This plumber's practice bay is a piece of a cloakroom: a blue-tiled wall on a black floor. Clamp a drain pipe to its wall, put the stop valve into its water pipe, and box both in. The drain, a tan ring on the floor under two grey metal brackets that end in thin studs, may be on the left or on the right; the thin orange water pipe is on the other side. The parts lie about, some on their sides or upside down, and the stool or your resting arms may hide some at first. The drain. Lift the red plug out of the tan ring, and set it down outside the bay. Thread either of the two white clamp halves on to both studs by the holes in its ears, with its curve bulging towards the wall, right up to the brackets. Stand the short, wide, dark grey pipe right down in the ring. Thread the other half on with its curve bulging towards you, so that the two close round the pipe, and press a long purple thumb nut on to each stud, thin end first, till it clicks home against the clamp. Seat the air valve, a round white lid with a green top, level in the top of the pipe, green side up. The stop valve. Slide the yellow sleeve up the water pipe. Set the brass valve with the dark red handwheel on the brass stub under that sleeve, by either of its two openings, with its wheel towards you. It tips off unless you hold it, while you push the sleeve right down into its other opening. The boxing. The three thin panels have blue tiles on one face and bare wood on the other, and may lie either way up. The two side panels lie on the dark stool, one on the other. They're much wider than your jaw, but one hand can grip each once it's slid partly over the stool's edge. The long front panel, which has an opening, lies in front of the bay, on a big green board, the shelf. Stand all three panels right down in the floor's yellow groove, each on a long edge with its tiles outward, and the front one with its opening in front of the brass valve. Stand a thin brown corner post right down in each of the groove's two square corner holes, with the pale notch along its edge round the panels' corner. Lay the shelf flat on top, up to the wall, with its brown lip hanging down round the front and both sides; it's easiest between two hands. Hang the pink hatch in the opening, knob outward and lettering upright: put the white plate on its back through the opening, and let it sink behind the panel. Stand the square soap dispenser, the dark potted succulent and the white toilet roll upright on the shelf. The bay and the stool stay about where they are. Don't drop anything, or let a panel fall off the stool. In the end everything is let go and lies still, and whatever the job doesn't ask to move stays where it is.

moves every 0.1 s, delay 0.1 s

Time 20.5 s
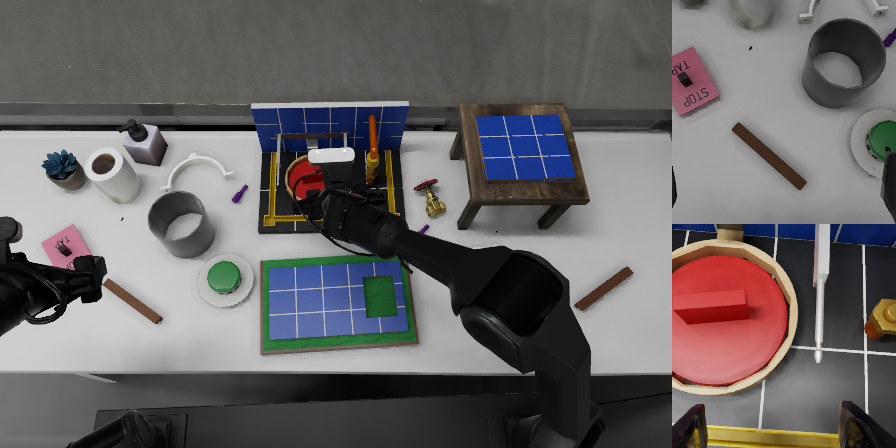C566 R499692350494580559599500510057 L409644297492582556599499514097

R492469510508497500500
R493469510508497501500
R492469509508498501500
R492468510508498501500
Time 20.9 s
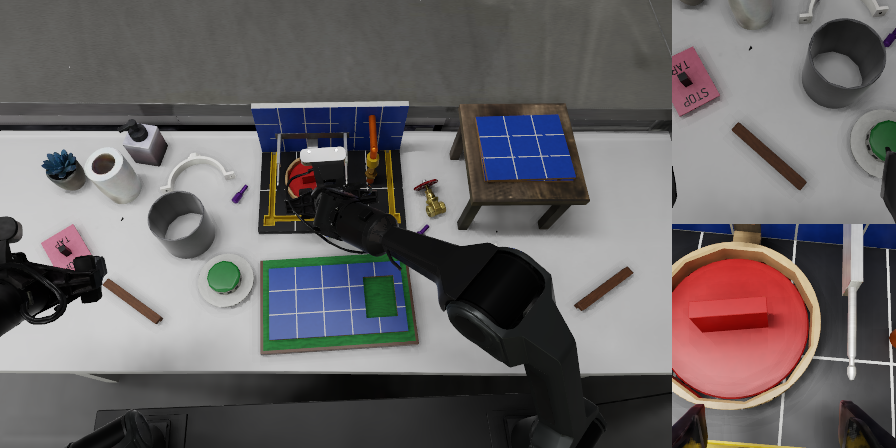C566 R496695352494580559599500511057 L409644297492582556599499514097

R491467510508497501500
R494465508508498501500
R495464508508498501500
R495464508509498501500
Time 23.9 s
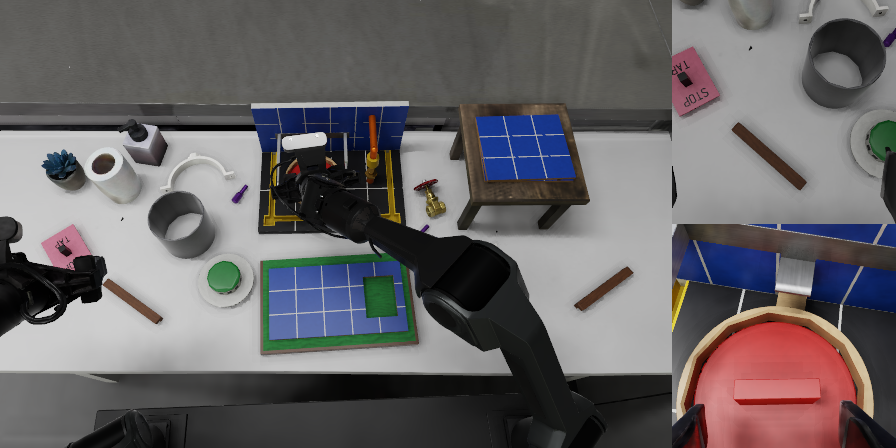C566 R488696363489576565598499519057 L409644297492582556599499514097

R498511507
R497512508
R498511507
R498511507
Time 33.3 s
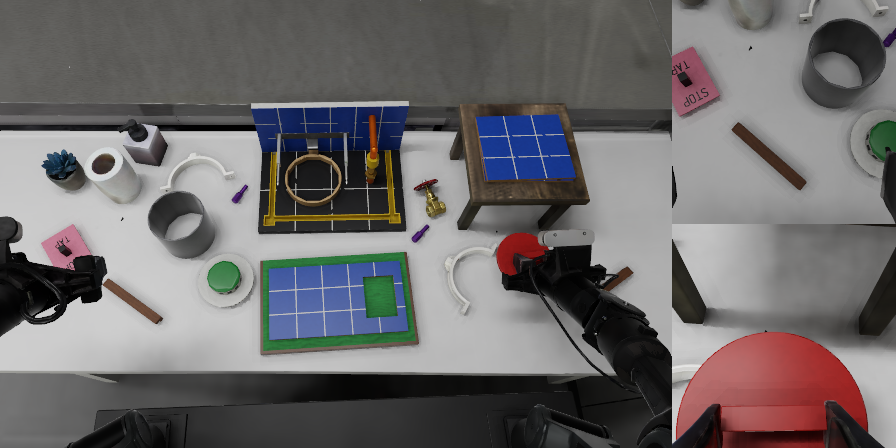C566 R583689320492570571600502509043 L409644297492582556599499514097

R516532493493508500490
R513531492493507501490
R510529491493506502490
R506525492494505503490
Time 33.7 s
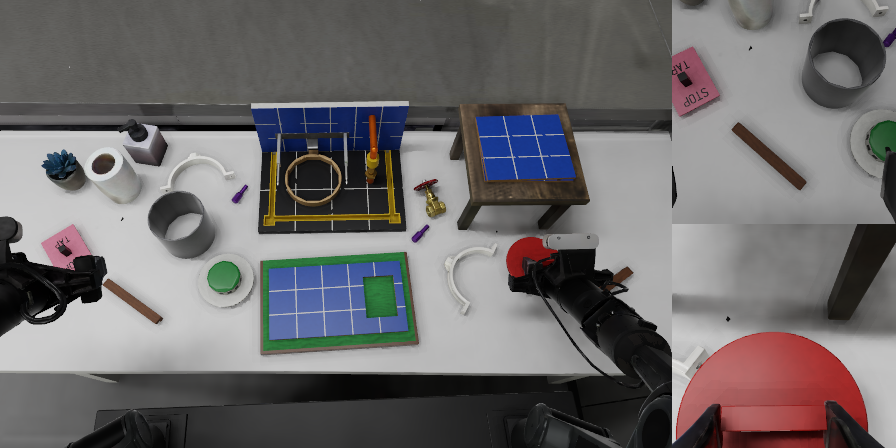C566 R588693319499572570600497505043 L409644297492582556599499514097

R503524493495504504490
R502523494495504504490
R502523494495504504490
R500520494495504505490
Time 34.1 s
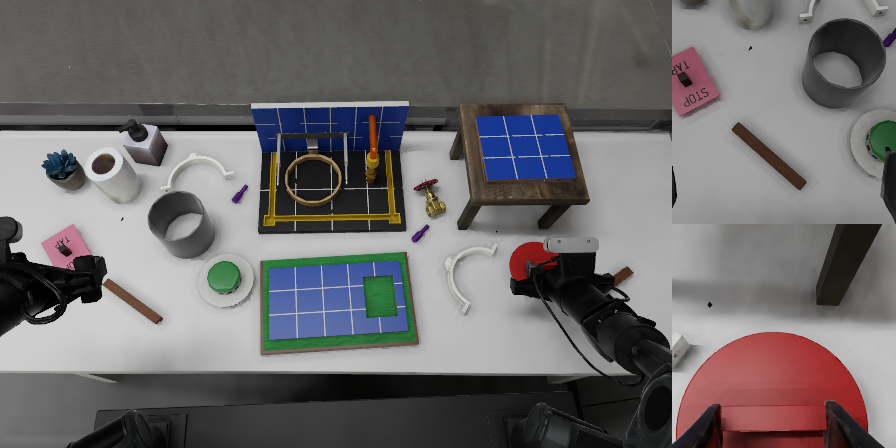C566 R590696319501573569600495503043 L409644297492582556599499514097

R499517494496504505490
R498515494496504505490
R497515494496503505490
R497515495496503505490
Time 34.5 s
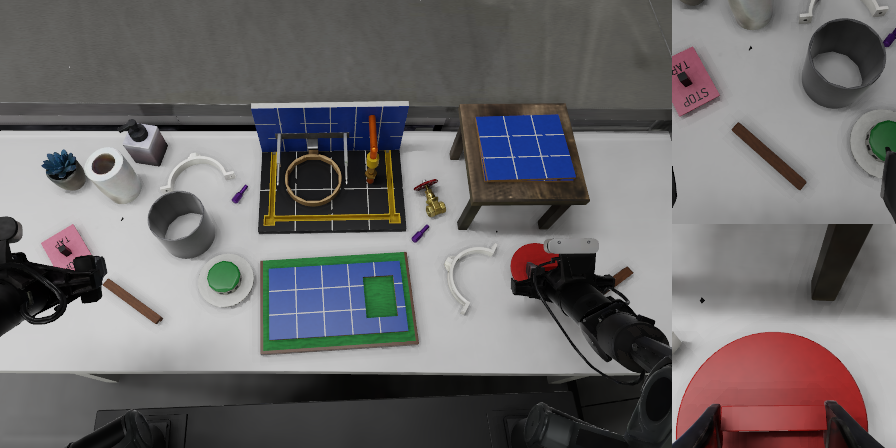C566 R591697318502573568600495503043 L409644297492582556599499514097

R497515495496503505490
R498512496497503504490
R498507497498502503490
R499503499
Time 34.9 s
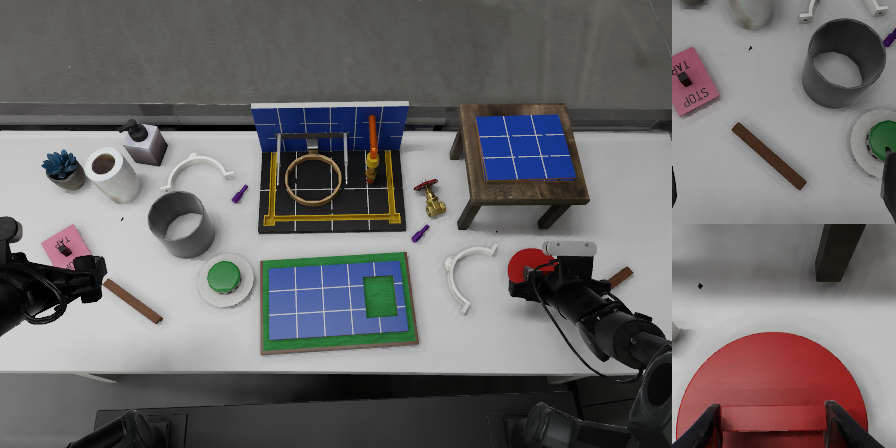C566 R591701317501575566600499500043 L409644297492582556599499514097

hold
hold
hold
hold
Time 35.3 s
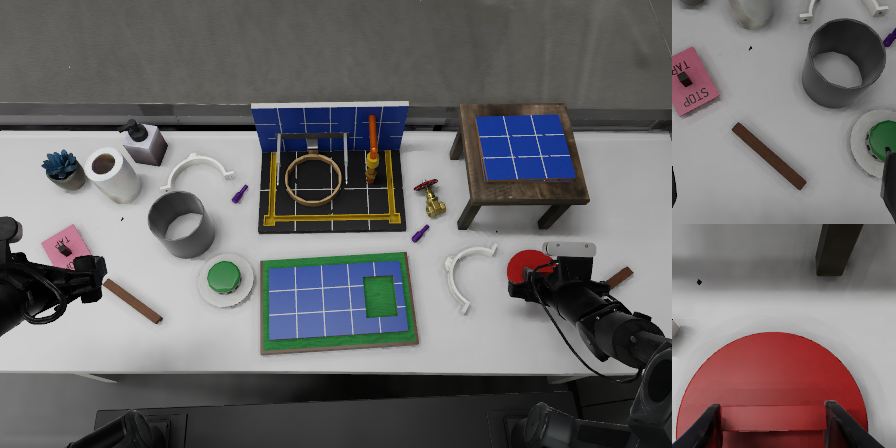C566 R591701317501576565600499499043 L409644297492582556599499514097

R499503500
R499506500
R499505500
R500506500
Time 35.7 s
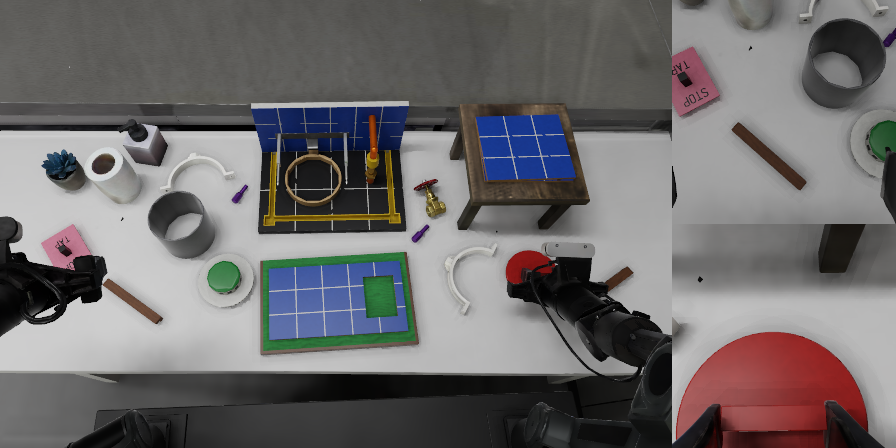C566 R590703317500576565600500499043 L409644297492582556599499514097

R500507500500499499490
R499506499
R500506499
R500506500
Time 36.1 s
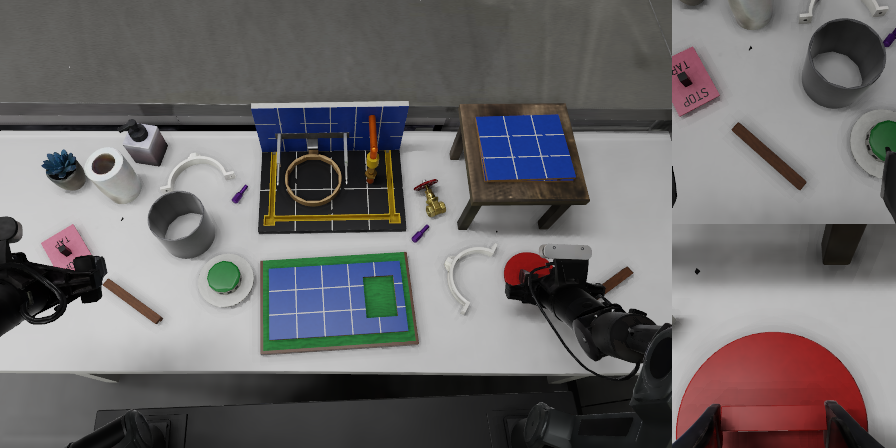C566 R590704317500576565600500500043 L409644297492582556599499514097

R500507499
R500500500500500500490
R500500500500500500490
hold
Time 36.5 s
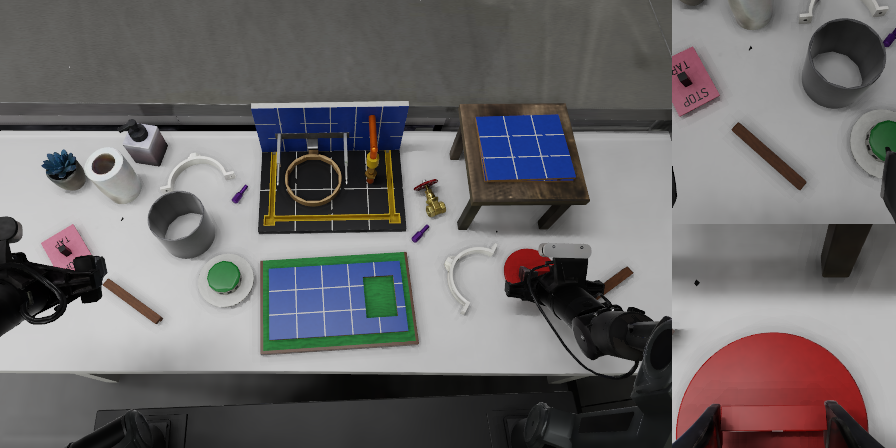C566 R590704319500574567600499500044 L409644297492582556599499514097

hold
hold
R500501499499500500514 L505501514496499496460
R500501499499500500514 L511501528491497492460
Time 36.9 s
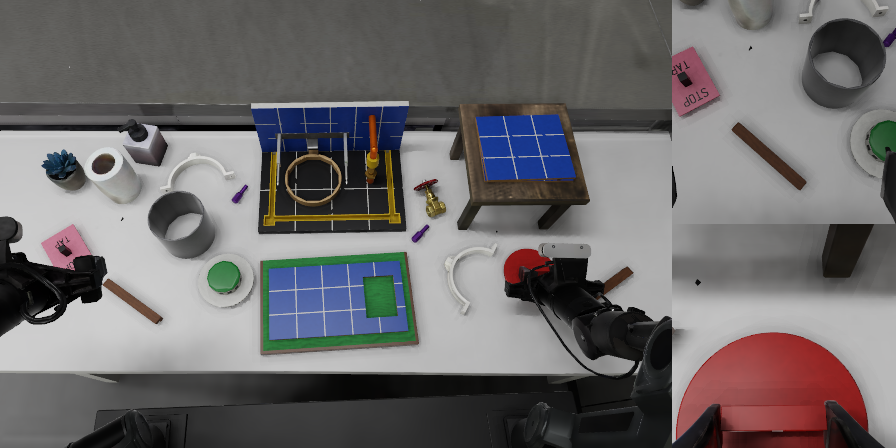C566 R590704319500574567600499500044 L409643297493582556599499514089

R500501499499500500512 L508501525492497493460
L508504526491496495478
L511508529490496496491
L514506534490496496500
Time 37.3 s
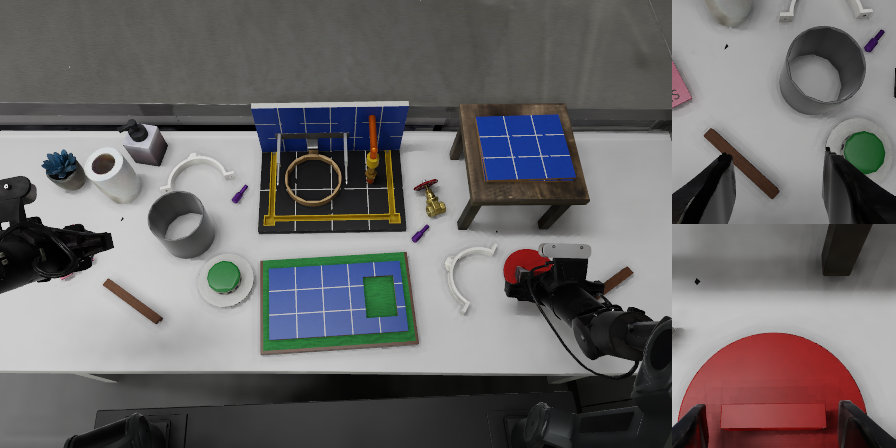C566 R590705318500574567600500500056 L413644308499588548598491517042

L508505522492497498500
R500495496 L505506522493497499500
R500490491 L506508526493498500500
R501485488 L507510532493498500500
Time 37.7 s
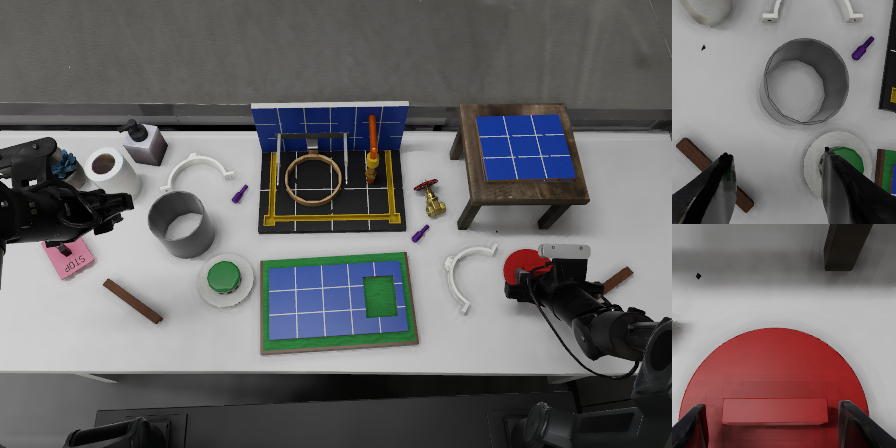C566 R590705318500575566600500501056 L416646317502591542597488520041

R506481487501502498500 L508512533493498501500
R511479487501504496500 L508513533494498502500
R515478487501505495500 L509513532495499502500
R522479492501507493500 L509514530496499502500
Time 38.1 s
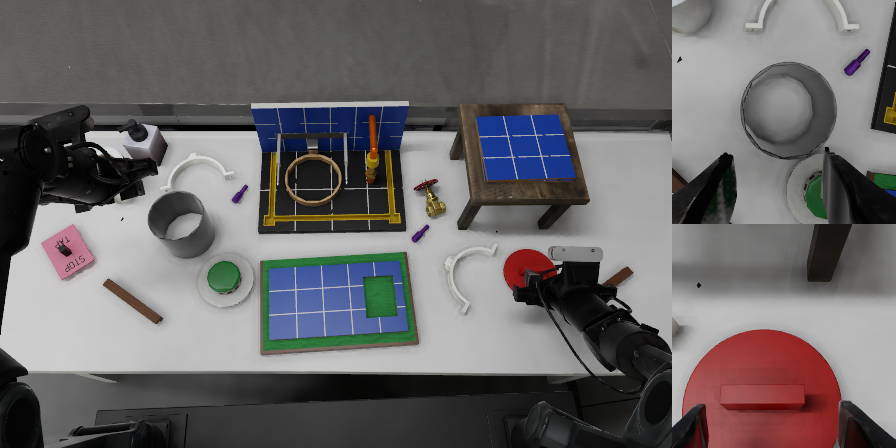C566 R592698315502573568600498500056 L420652330504594533597488522041

R529480498501509490500 L510514529497499503500
R535479503501511488500 L511513529497499503500
R538476504501513487500 L512514527498499503500
R538474502501513488500 L512514525498499503500
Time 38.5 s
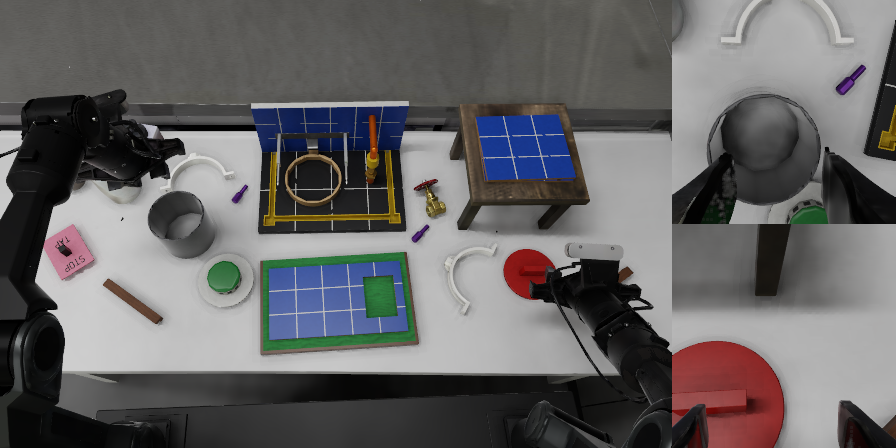C566 R600691314515571569599487491056 L425662343504597525597490524041

R536473501500513488500 L512514523498499504500
R534471499500513489500 L512514522499499504500
R534469496500514489500 L513513520499499504500
R533468494500514489500 L513513519499499504500
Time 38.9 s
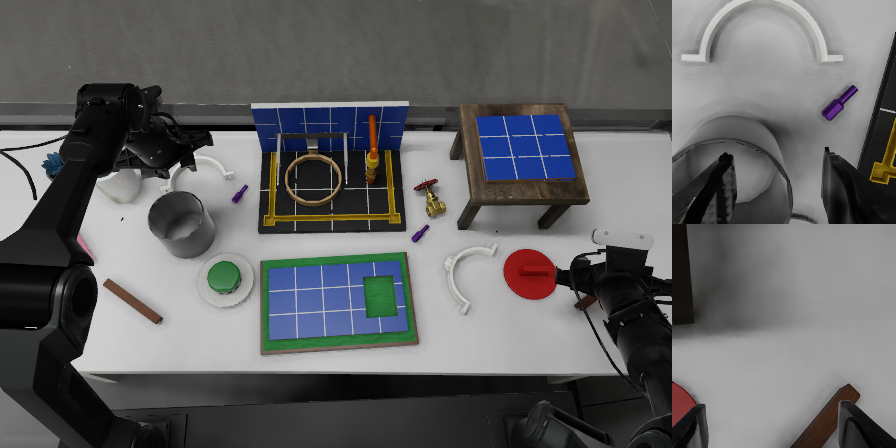C566 R611682315533567566594476477056 L432674353503598519596492525041

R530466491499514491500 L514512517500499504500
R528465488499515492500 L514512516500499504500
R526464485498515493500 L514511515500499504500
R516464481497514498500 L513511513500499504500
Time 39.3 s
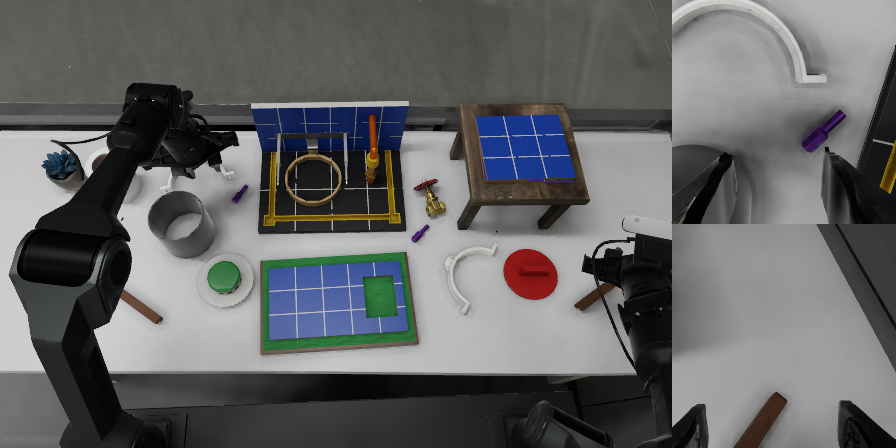C566 R621672313549563560587468463056 L439686360502599514596494527041

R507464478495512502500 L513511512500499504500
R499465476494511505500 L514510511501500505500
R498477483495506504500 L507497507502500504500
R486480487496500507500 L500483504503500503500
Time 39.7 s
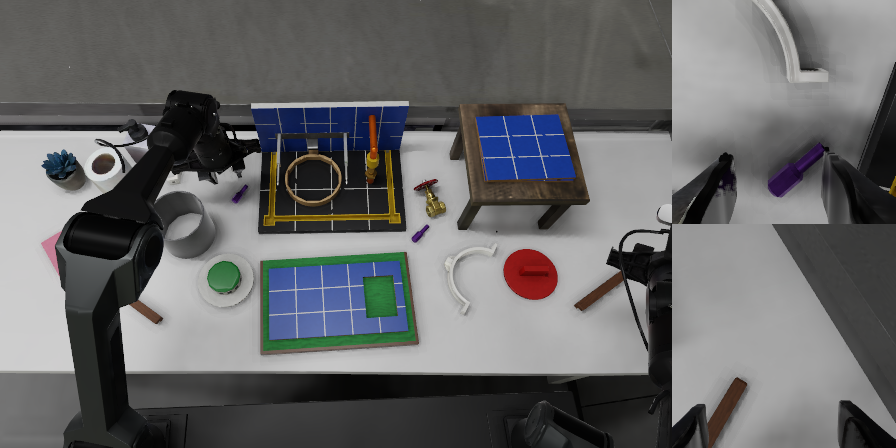C566 R623661306555567550582469451056 L445699364500600509596498527041

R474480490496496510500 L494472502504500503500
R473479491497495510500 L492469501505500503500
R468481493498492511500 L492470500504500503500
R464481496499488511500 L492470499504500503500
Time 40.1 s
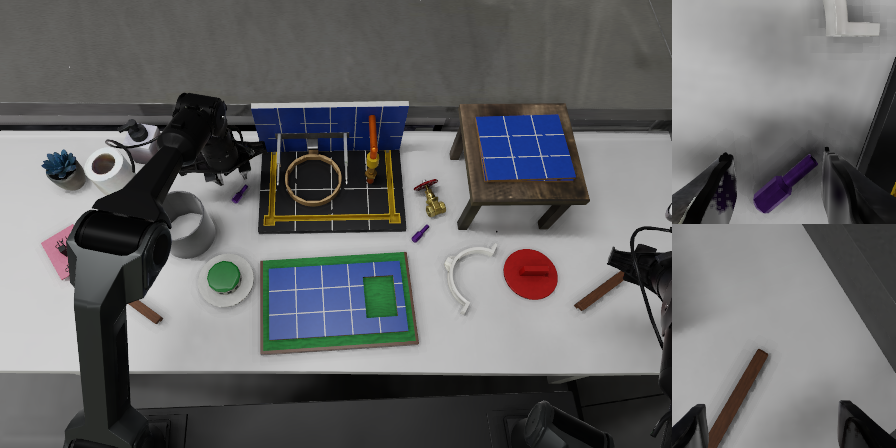C566 R616655302546575548586478453056 L446701365499600510596498527041

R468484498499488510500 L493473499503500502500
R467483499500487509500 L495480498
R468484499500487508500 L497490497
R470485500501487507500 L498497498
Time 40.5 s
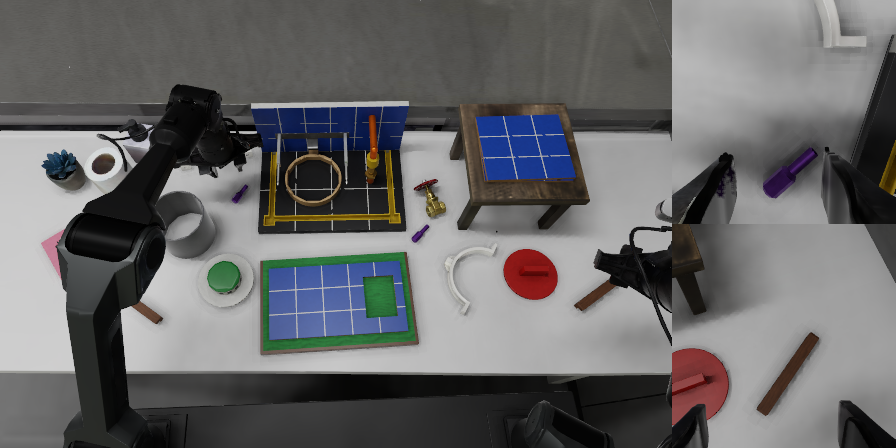C566 R604650302530579553593488465056 L445694365498599513596499527041

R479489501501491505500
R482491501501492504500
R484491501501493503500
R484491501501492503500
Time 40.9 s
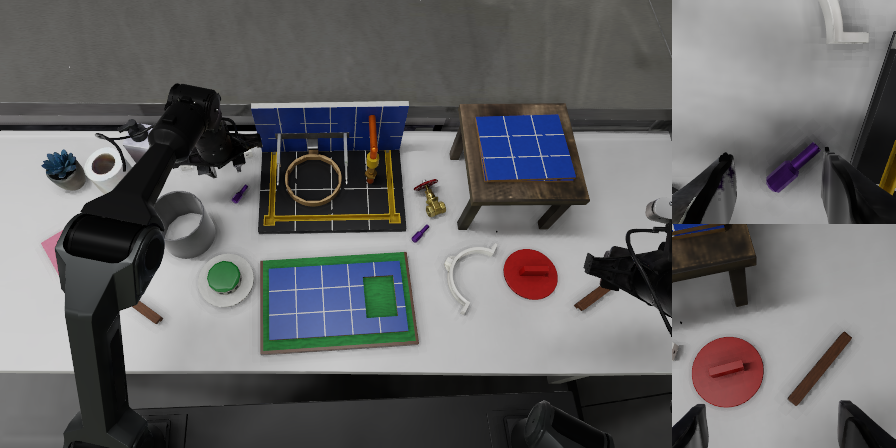C566 R598647301520580556596493474056 L445694365497599513596499527041

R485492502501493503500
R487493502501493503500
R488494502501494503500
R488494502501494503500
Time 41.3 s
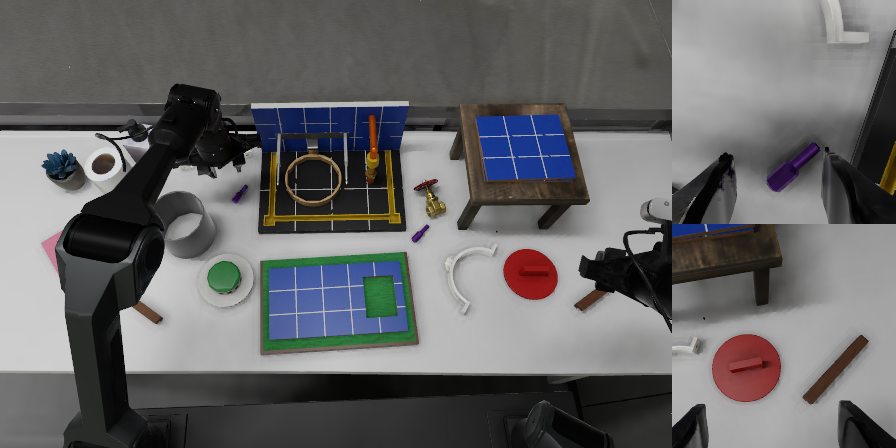C566 R594645301515580558598496480056 L445694364497599513596499527041

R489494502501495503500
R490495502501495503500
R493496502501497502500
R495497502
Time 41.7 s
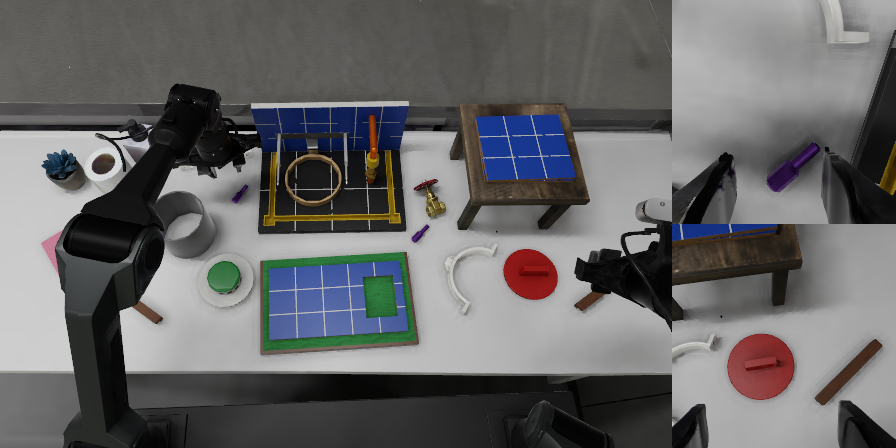C566 R591644301511580559599498484056 L445694364497599513596499527041

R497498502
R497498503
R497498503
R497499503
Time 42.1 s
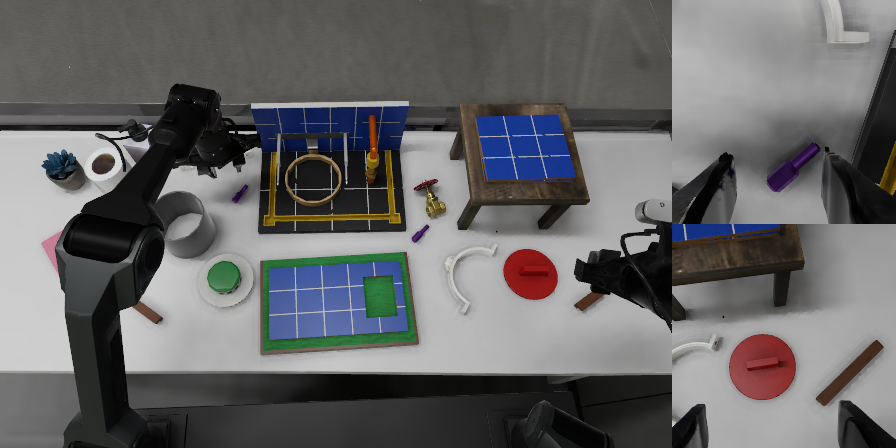C566 R591643300511580559599498485056 L445694364497599513596499527041

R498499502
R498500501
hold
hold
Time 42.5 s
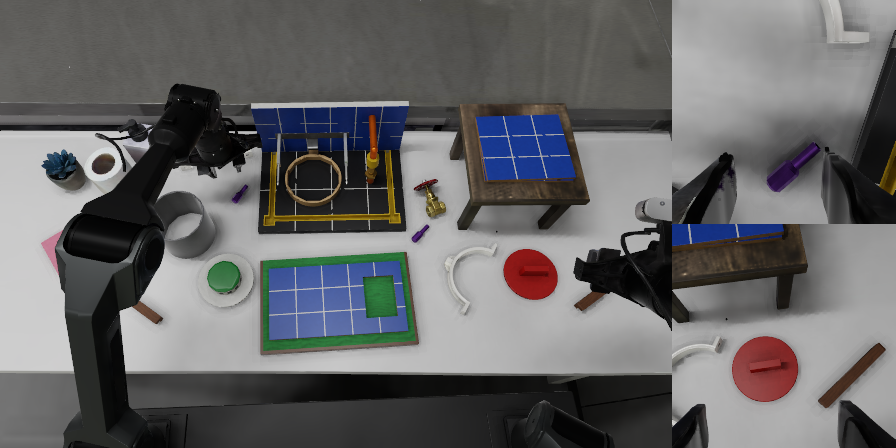C566 R590643301510580560599498485056 L445694364497599513596499527041

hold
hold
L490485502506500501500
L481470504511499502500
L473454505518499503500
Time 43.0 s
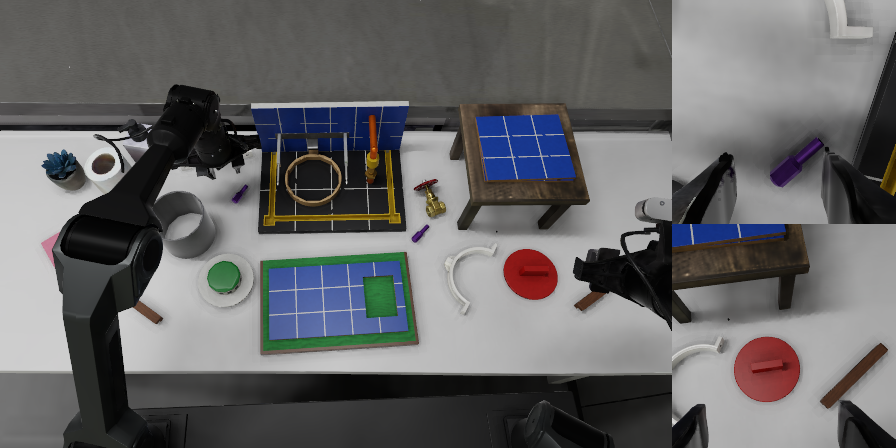C566 R590643301510580560599499486056 L444692363497599514596500527041

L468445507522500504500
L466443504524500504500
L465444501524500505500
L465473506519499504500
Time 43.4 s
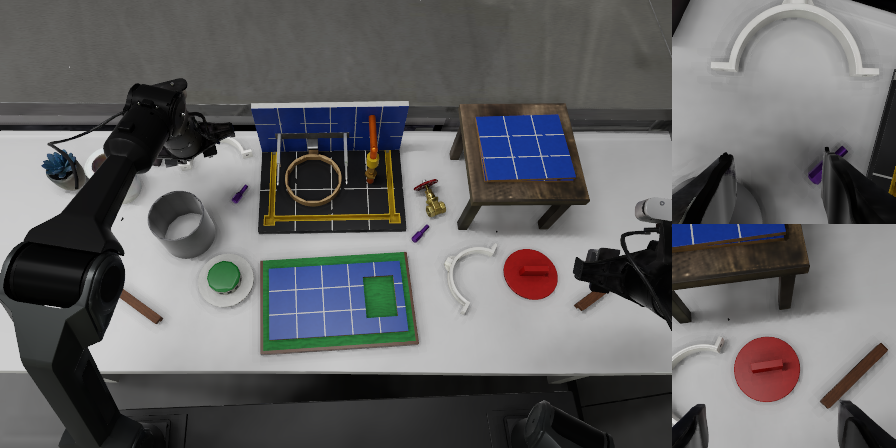C566 R590643301510580560599499486056 L434675362492594533596498528041

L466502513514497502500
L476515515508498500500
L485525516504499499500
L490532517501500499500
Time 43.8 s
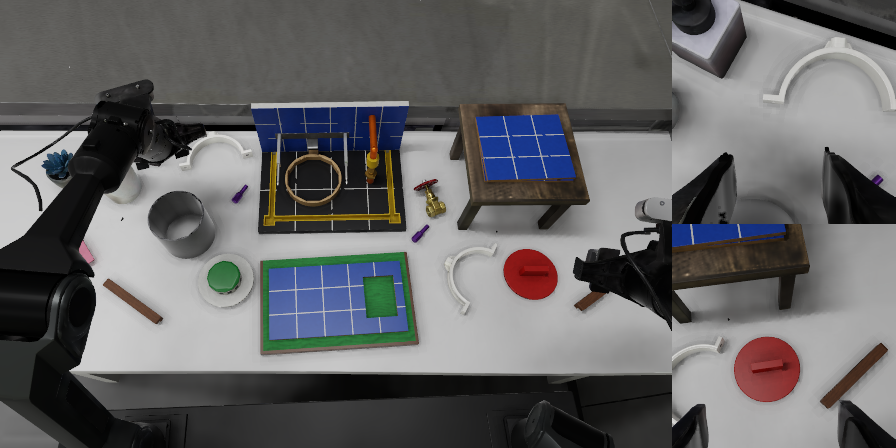C566 R590643301510580560599499486056 L424673361488589543595497531041

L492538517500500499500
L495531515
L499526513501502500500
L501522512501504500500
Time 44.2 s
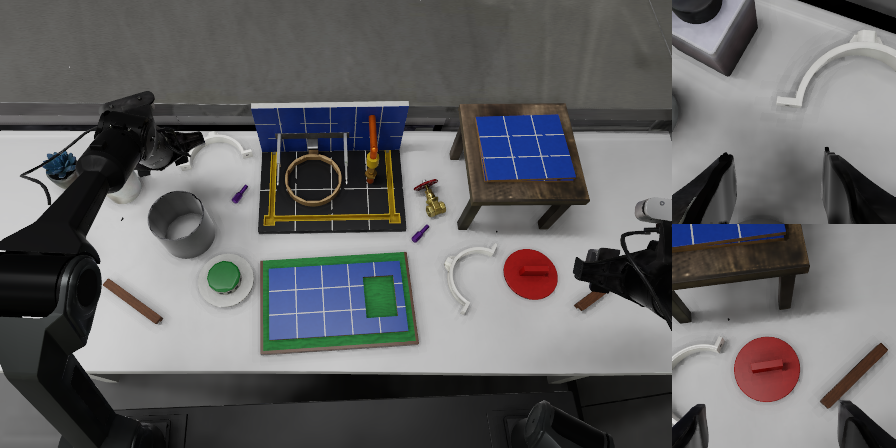C566 R590643301510580560599499486056 L421683363488591540594498533041

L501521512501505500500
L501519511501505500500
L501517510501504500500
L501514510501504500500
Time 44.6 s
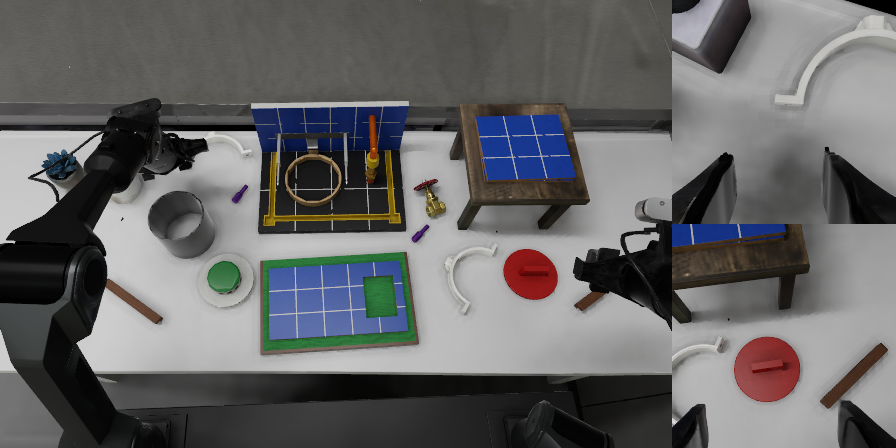C566 R590643301510580560599499486056 L421689364489592539596499529041

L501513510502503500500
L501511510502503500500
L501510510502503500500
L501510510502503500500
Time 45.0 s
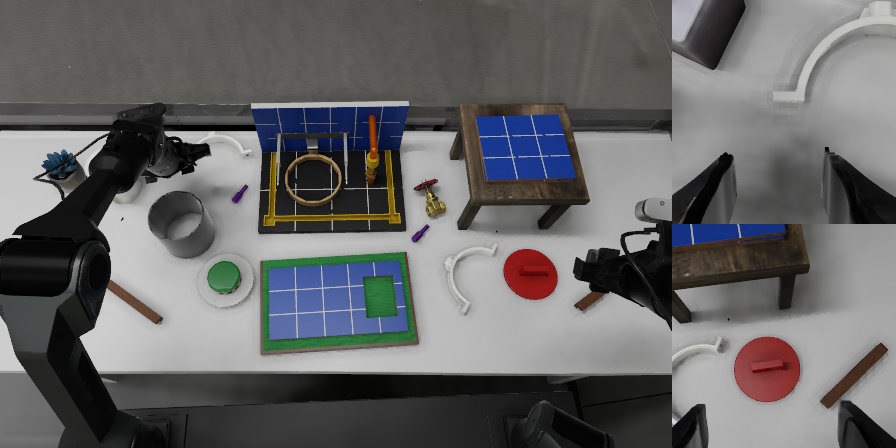C566 R590643301510580560599499486056 L421692364489592537596500527041

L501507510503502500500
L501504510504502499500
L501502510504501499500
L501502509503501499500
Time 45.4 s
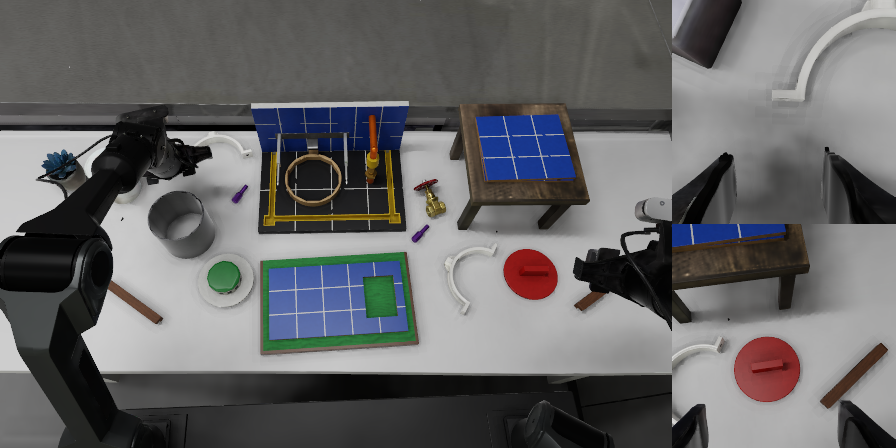C566 R590643301510580560599499486056 L421694365489592537597501526041

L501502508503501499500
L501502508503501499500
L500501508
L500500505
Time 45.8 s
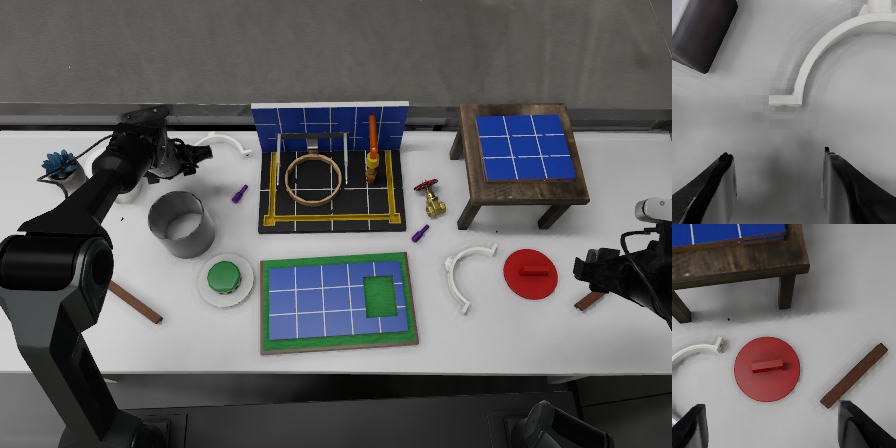C566 R590643301510580560599499486056 L421695366490592538597500525041

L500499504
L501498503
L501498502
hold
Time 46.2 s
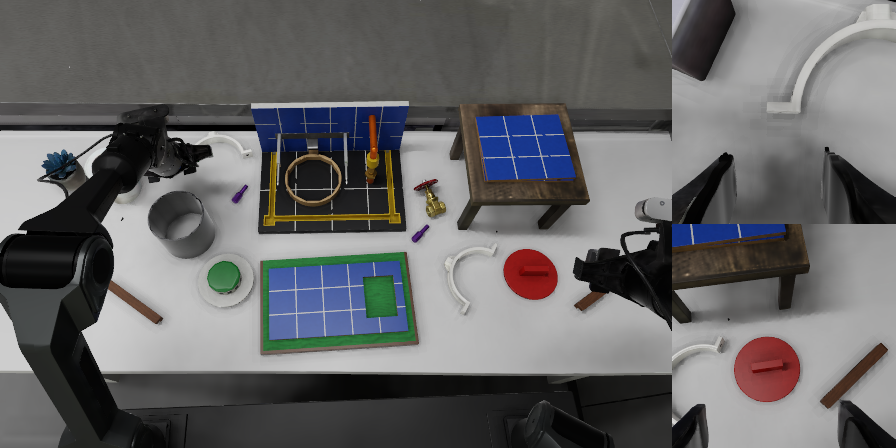C566 R590643301510580560599499486056 L421695367491592539597500525041

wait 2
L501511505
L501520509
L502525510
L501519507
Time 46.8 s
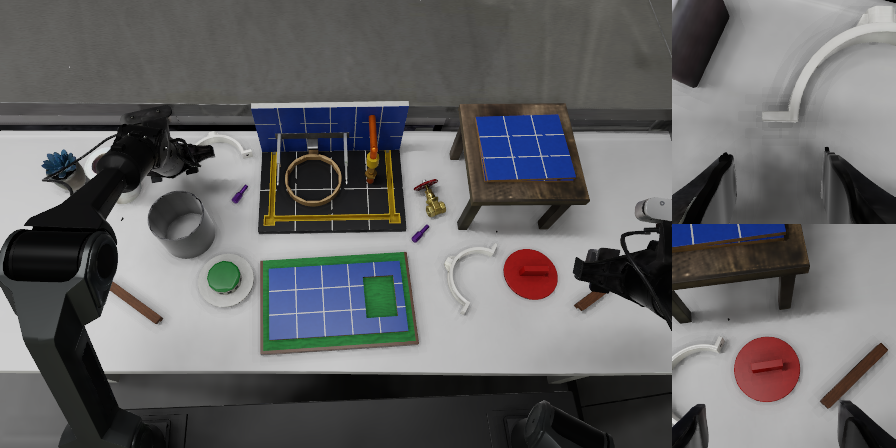C566 R590643301510580560599499486056 L421698368491592539597499524041

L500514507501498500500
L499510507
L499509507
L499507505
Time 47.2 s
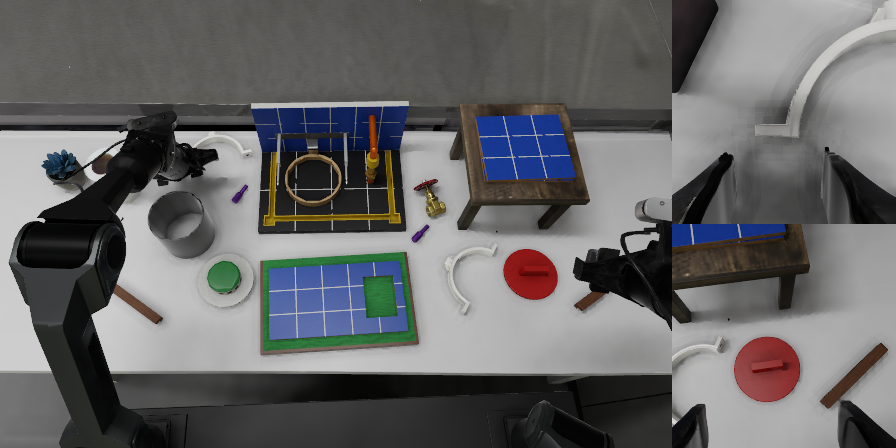C566 R590643301510580560599499486056 L421705370491592539597499526041

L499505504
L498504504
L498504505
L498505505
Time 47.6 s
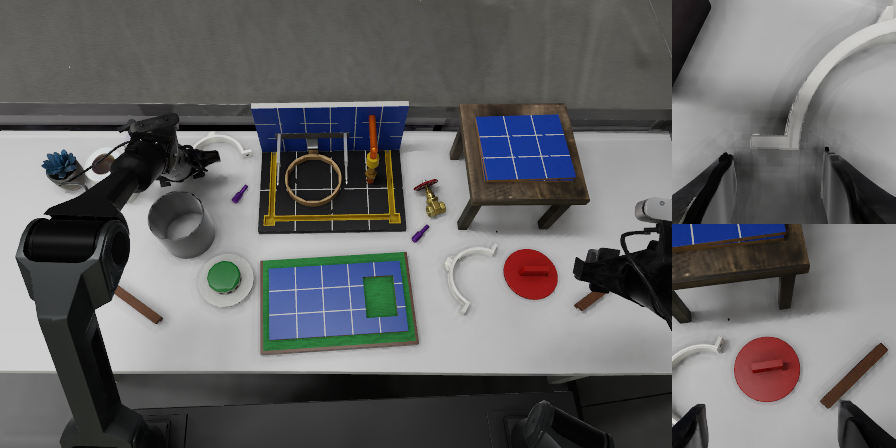C566 R590643301510580560599499486056 L421708372491592539597499526041

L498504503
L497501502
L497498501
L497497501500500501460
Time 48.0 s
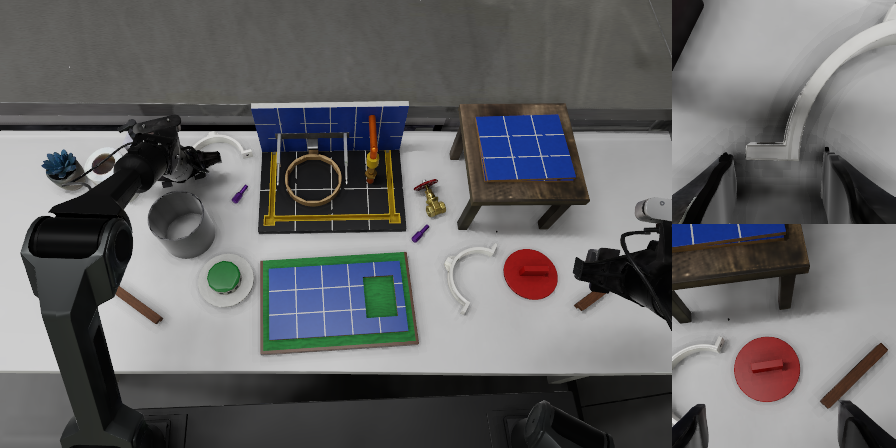C566 R590643301510580560599499486056 L421710372491592539597499526041

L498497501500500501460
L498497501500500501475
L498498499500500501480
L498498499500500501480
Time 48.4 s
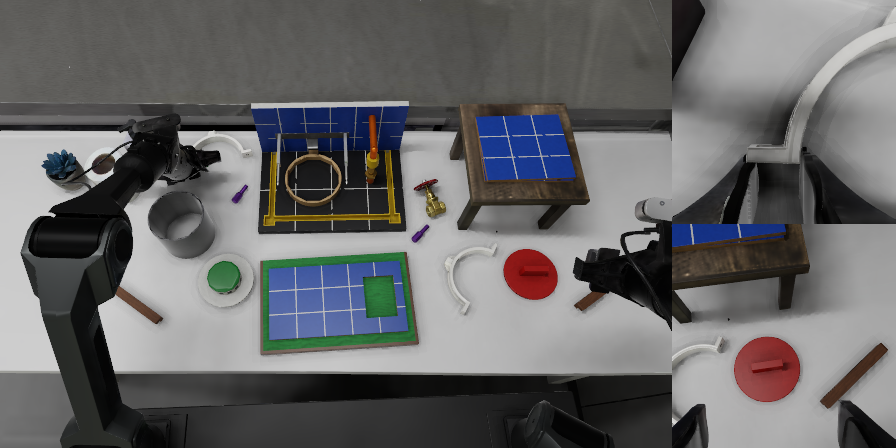C566 R590643301510580560599499486056 L421709373491592539597499525021

L499498499500499500480
hold
hold
hold
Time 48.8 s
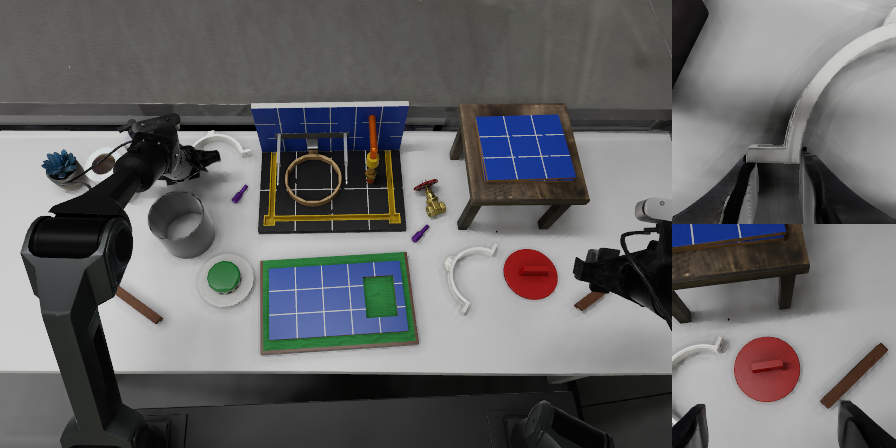C566 R590643301510580560599499486056 L421709373490591539597499526021

hold
L500488499
L500478499
L507463490500504500490
L514453483501509499490
